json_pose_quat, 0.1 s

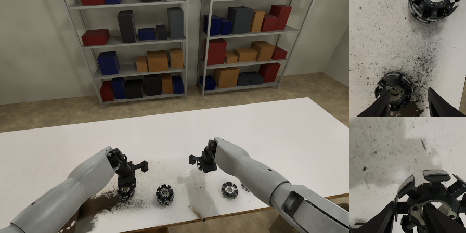R 692 -88 79, 11 14 -98, 99 1 11, 35. L 582 275 147, 4 -22 -98, -98 -21 1, 45. Base. Camera 157 55 912, 76 2 -65, 0 -100 -3
{"right": {"position": [0.692, -0.088, 0.079], "rotation": [0.010, -0.699, -0.710, -0.086], "gripper": 0.035}, "left": {"position": [0.582, 0.275, 0.147], "rotation": [0.072, 0.774, -0.623, 0.084], "gripper": 0.045}, "base": [0.000, 0.000, 0.000]}

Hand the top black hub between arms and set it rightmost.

{"right": {"position": [0.704, -0.088, 0.062], "rotation": [-0.034, -0.700, -0.711, -0.054], "gripper": 0.018}, "left": {"position": [0.582, 0.300, 0.143], "rotation": [0.023, 0.781, -0.623, 0.029], "gripper": 0.047}, "base": [0.000, 0.000, 0.001]}
